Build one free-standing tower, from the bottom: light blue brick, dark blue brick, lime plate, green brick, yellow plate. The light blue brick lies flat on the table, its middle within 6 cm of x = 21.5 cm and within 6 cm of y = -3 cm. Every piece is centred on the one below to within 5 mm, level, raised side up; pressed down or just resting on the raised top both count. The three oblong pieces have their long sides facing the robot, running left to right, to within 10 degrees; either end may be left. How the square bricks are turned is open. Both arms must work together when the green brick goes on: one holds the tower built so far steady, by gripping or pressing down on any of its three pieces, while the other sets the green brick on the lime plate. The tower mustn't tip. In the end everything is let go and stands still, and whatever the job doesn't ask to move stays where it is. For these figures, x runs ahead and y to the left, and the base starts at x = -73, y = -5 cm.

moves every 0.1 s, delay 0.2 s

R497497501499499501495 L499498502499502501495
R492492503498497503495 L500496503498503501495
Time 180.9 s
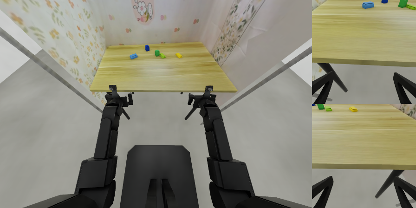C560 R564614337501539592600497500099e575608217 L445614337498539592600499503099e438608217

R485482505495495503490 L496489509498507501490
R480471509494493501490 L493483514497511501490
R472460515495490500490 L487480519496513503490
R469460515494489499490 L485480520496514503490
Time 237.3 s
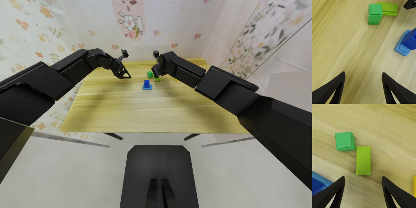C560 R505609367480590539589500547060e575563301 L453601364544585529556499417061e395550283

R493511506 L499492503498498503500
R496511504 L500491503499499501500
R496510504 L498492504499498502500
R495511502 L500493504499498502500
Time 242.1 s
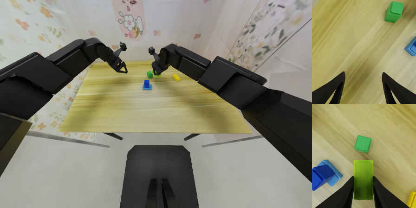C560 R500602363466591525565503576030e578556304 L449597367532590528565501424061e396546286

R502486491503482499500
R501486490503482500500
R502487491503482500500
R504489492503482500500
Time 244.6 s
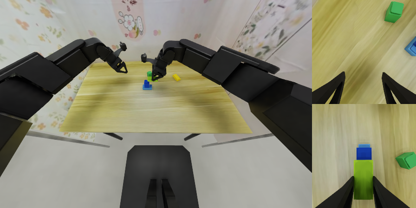C560 R495598348456590499501502600030e579548306 L449597367532590528565501424061e396546286

hold
R496501500
R490502500501500500500
R483503499
R480504497
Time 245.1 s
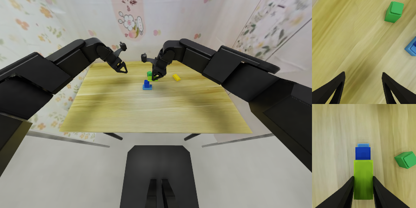C560 R494598349457590500502500600030e577548307 L449597367532590528565501424061e396546286

R484504497
R489505498
R492506499
R491506498
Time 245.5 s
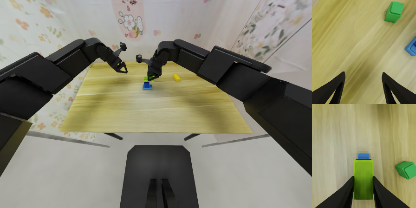C560 R488598348456590501501500600030e573548307 L449597367532590528565501424061e396546286

R491506498
R492507497
R494508497
R496508497
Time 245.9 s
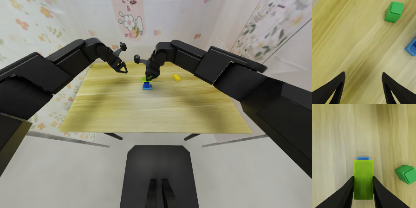C560 R486599348456590501501500600030e571548308 L449597367532590528565501424061e396546286

R497508497
R498507497
R498506497
R498505496
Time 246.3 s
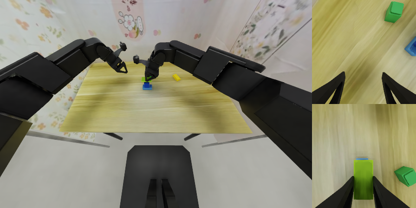C560 R485600349457590501501499600030e570548308 L449597367532590528565501424061e396546286

R498505496
R498505496
R498505496
R498505496
R498505497
R499504498
hold
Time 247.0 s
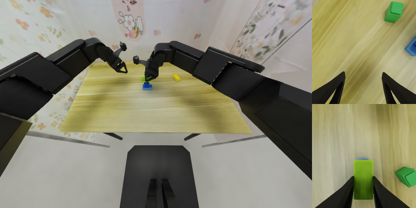C560 R485601348456590501501500600030e570549308 L449597367532590528565501424061e396546286

hold
hold
R500500500500500500529
R501500500500500500529
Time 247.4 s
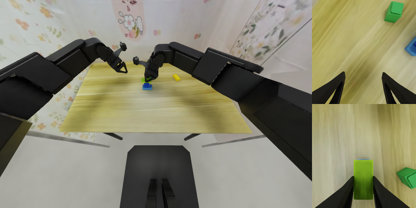C560 R485601348456590500501500600030e570549308 L449597367532590528565501424061e396546286

R501500500500500500519
hold
hold
hold
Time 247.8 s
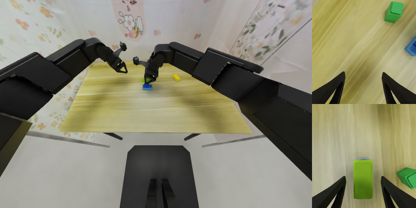C560 R485601348456590500501500600057e570549308 L449597367532590528565501424061e396546286

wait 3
R502496500
R503492500
R511486503500499504500 L505500501499501500500
R518479506500499509500 L510501502499502501500
R531481517501501513500 L523502504498504501500
R535486520501501515500 L530504505497505503500
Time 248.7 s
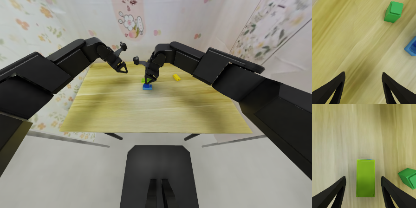C560 R487597350452588498499501600057e574547309 L451595369532591528564500423061e399545289

R526492517501503509500 L523504505498503502500
R523499516500504507500 L523503506499503502500
R520499511500501510500 L522506507498503503500
R526501515499502511500 L533505508497505503500
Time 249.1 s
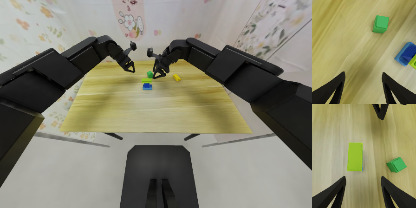C560 R497593355437578500499499600057e583547307 L463596371532592523559500419061e406545295

R522502513499503506500 L523503505498503502500
R523502515499503507500 L520504506499502503500
R521499513500501511500 L519507506498503504500
R527501518498504510500 L526506507498504503500
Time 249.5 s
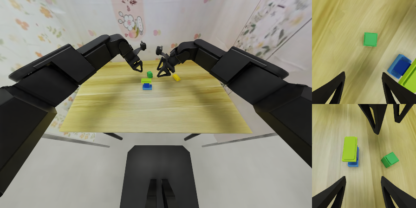C560 R503594356427569498497499600057e586550303 L473598371530593519554500416061e415546299

R520503512498503505500 L518503504499502502500
R518502512499503505500 L509504504499501503500
R516499511500501508500 L506506504499501503500
R518498514500503508500 L510506505
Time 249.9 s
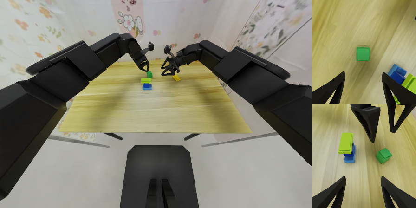C560 R509595360420560498498500600057e587550303 L482599372529595516550500413061e422545303

R514497513500503505500 L511504503499501501500
R510495509500502504500 L504505503
R508495509501501504500 L499504504
R508493510501501504500 L499505503
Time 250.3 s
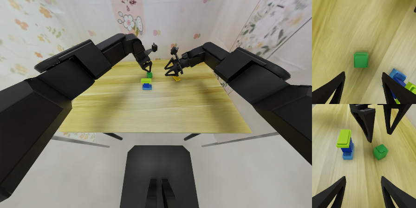C560 R515597362415553499500501600057e587550303 L486600373527595514548499412061e426545305

R508491511501501504500 L500505502
R504491510 L501504501
R500494507501500501500 L499503501e502495502
R498497506 L498503501e501494502
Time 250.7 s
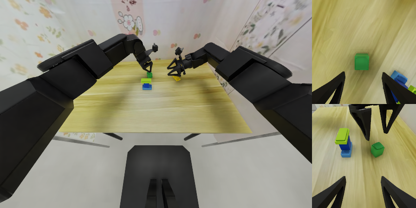C560 R518598364412548500501501600057e586548304 L487601374527595514549499413061e428544305

R498496505e495489505 L496502501
R498493505 L495501501
R499490505 L496501501
R500490505 L497502500
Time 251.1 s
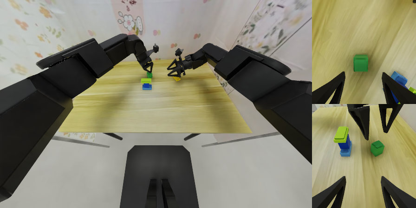C560 R518599364412548499500502600057e585547305 L487602373527595514548500412061e428543306

R500491505 L497502500
R499492504 L498501500
R500496502
hold
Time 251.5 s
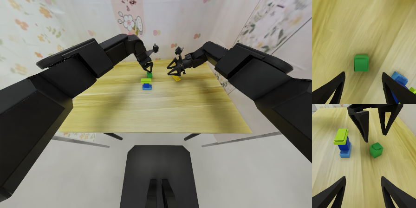C560 R518597365412548499500501600057e585546305 L487602374527595514548500412061e428543306

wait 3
R496503497500500501495 L500504499
R493505494500500501495 L499508497
R483512484 L498517498
R476521475 L497524499
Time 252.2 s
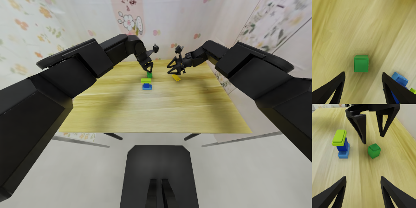C560 R517596366412548501501499600052e585547305 L487602374527595515548500412061e428543306

R485519477498498502500 L496524497498499502500
R485517479 L499522496497499502500
R482515482 L507518497
R480513478 L508516497
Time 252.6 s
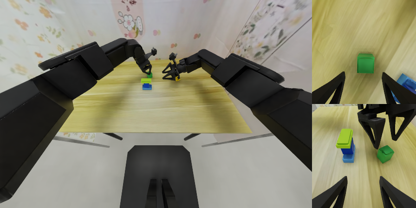C560 R509603360412548501501500600052e586555302 L484608375526595515550500413061e429544306

R478521473 L507517497
R475521477 L505517498
R480512482 L504513498
R481511484 L505511497
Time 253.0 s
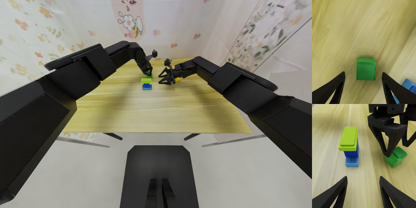C560 R502609354412548502501499600052e586560299 L486612376526595516550500413061e432545306

R475512485 L505510497
R471515483 L505509496499501501495
R472517483 L505507495499501500495
R479514489 L505506495499501500490
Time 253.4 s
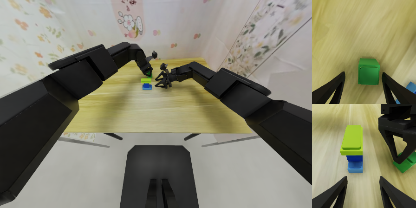C560 R495612350412547502501499600052e583564298 L485613376526595515550500414059e433545307

R485512493 L506506495499501500490
R491512495 L505506495499502500490
R495512496 L505504496500501500490
R497510496 L504502498500501500490
